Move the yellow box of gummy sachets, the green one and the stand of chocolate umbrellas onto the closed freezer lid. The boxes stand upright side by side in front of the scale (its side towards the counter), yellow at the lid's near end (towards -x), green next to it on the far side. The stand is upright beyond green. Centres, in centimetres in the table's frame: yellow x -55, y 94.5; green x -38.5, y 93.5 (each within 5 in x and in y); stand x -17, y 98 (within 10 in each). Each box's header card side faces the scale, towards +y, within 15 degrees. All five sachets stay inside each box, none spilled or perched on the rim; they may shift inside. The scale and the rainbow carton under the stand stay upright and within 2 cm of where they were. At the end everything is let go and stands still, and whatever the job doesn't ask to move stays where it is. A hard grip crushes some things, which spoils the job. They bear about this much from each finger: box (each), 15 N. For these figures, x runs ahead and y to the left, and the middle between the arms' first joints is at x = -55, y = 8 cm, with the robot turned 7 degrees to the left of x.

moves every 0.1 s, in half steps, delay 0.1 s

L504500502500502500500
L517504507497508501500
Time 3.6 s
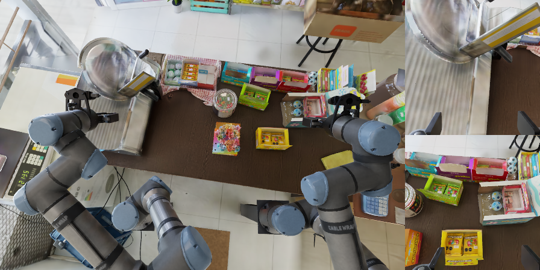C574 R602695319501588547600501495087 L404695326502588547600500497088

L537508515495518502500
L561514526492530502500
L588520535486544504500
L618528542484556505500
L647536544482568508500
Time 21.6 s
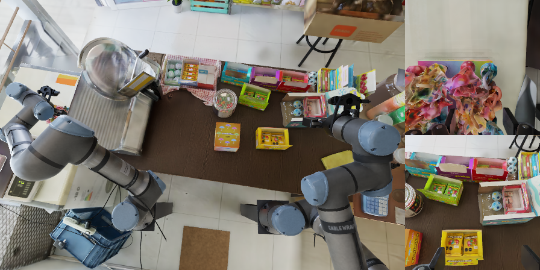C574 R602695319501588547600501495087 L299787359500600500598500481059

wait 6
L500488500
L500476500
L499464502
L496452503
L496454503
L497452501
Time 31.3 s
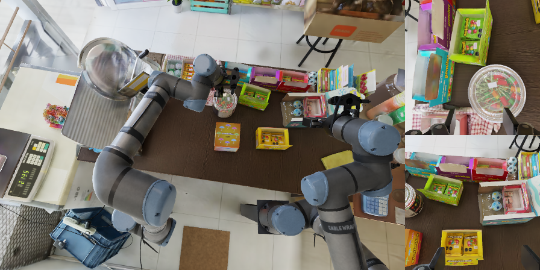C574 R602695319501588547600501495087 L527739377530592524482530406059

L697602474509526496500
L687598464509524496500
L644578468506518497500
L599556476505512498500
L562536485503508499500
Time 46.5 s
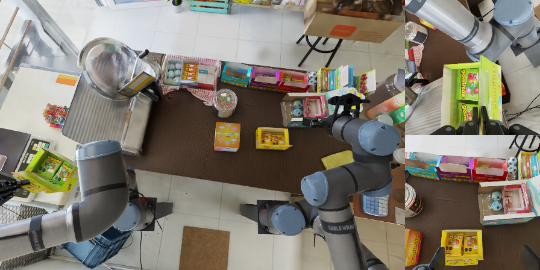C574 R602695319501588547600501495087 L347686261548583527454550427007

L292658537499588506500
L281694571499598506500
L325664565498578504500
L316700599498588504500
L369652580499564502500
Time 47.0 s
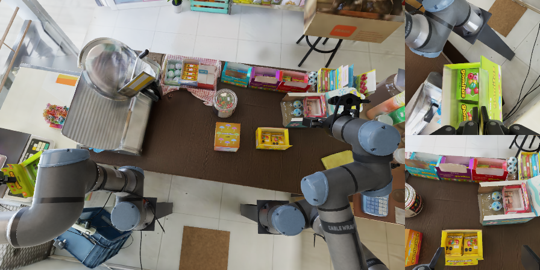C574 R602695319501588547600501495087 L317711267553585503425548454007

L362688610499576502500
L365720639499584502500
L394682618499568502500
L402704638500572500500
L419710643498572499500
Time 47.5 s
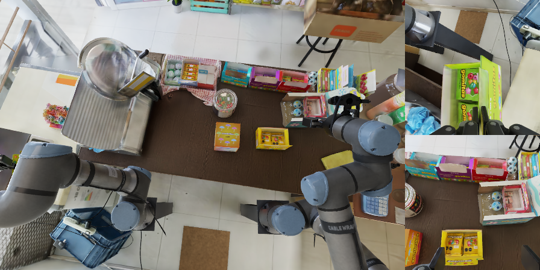C574 R602695319501588547600501495087 L297739284549585482413548486007

L441666616498556499500
L452666615498554499500
L466646602498546499500
L476620584500538500500
L484584560500526500500
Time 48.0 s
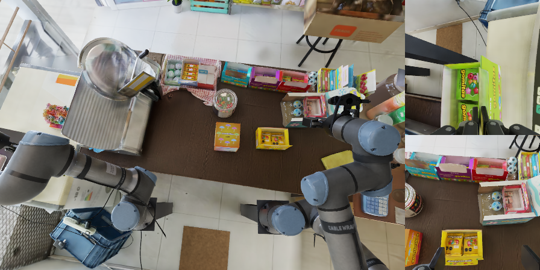C574 R602695319501588547600501495087 L289764301543585468413548511007

L491552538500516500500
L496528520500508500500
L496514512
L499508506
L498504504
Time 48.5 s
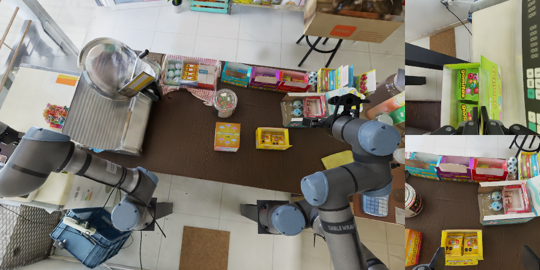C574 R602695319501588547600501495087 L288771305541585465414548517007

L498502504
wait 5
L498510499
L493522501
L488532501
L486542501500498500500
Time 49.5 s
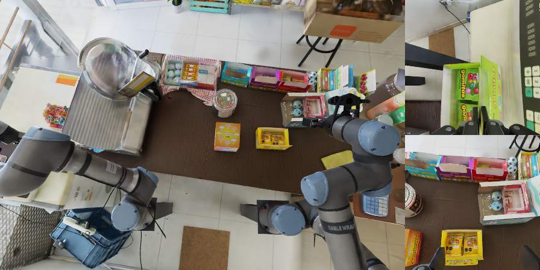C574 R602695319501588547600501495087 L287772306540585465414548517007

L487536500
L491528500
L494522499
L496518500
L498516499
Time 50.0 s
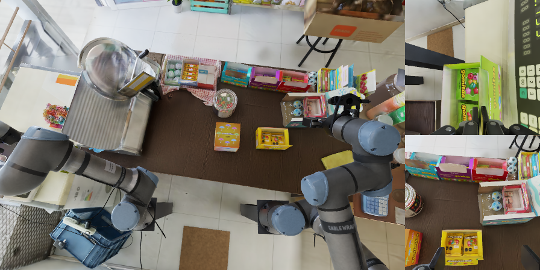C574 R602695319501588547600501495087 L286777306541585466414548517007

L501512498500498500523
L501508498501498498523
L501506498501500498523
L501504498501500498523
L501502498500500500511
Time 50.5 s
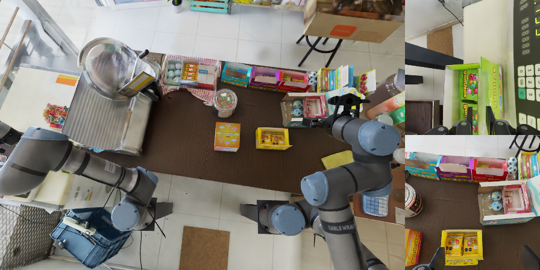C574 R602695319501588547600501495087 L286778306541585466414548516030

hold
hold
hold
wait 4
L495488504501500503500
L493478510501502507500
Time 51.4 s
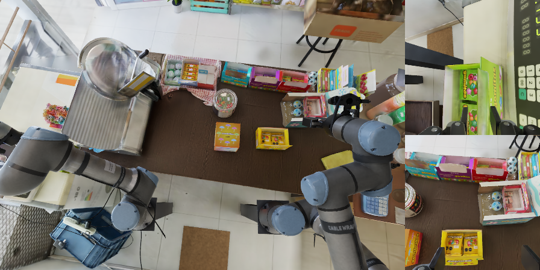C574 R602695319501588547600501495087 L286778306541585466414548516030

L489468512502502510500
L484460517502502513500
L488468514503502511500
L488466514502502513500
L488466514502502513500
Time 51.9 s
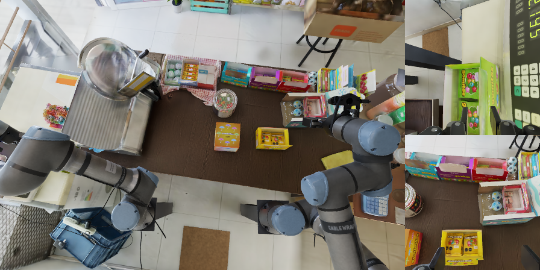C574 R602695319501588547600501495087 L284774308536587467412543517030

L487462516503502515500
L487460516503504515500
L491470513503502511500
L493478510501502507500
L496488507
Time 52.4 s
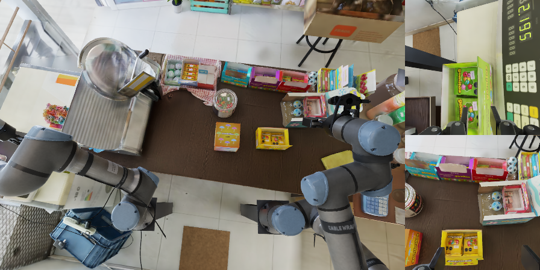C574 R602695319501588547600501495087 L282768310530590467409537519030

L498494504
L498496504
hold
hold
hold
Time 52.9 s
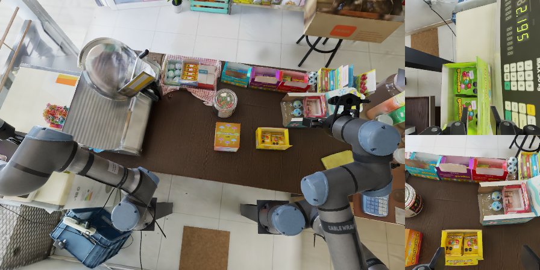C574 R602695319501588547600501495087 L282767310529590467409536519030

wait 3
L502502501
L508494506502496501500
L516484513503490504500
L526472523505482507500
L539456532506472510500
L552442543509464514500
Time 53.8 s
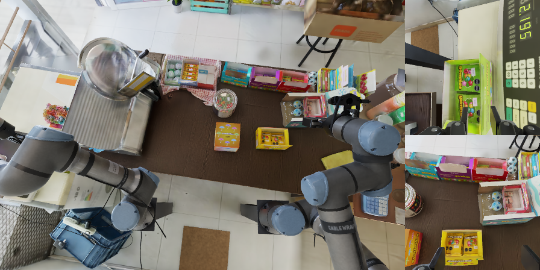C574 R602695319501588547600501495087 L284765312529591469407534515030

L563428552510456515500
L576416561512450516500
L588404569512442516500
L599396573515436515500
L611386577516430513500
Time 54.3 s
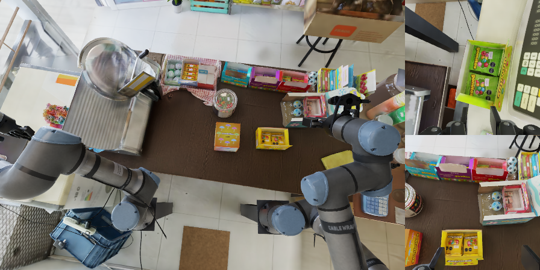C574 R602695319501588547600501495087 L295754321528594482404527493030

L622380581519426510500
L633374582519422508500
L644368583520420504500
L652364581522418501500
L661362576523416494500
